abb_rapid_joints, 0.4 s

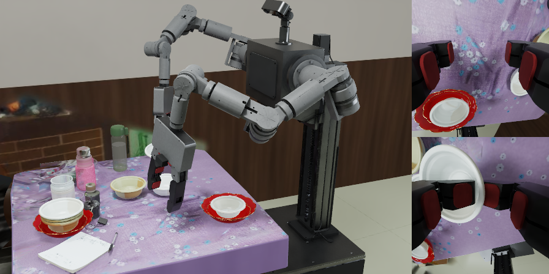R joints 19 75 131 71 -47 48 63, 467 -197 112, 10 17 -98, -49 -85 -19, 1. L joints -154 -84 131 -64 -53 98 -57, 583 240 119, 10 -28 -95, 25 -92 30, 106. Camera 945 1678 881, -32 -88 -34, -94 34 0
T_ROB_R: MoveAbsJ [19.2,74.9,130.5,71.0,-46.8,48.5,62.9], vmax, fine, tool0;
T_ROB_R: g_MoveTo 1.5;
T_ROB_L: MoveAbsJ [-153.8,-83.6,131.4,-63.6,-52.6,98.0,-56.7], vmax, fine, tool0;
T_ROB_L: g_MoveTo 106.0;

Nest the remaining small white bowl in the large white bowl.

T_ROB_R: MoveAbsJ [8.4,88.3,134.8,59.5,-45.2,40.6,62.6], vmax, fine, tool0;
T_ROB_R: g_MoveTo 0.0;
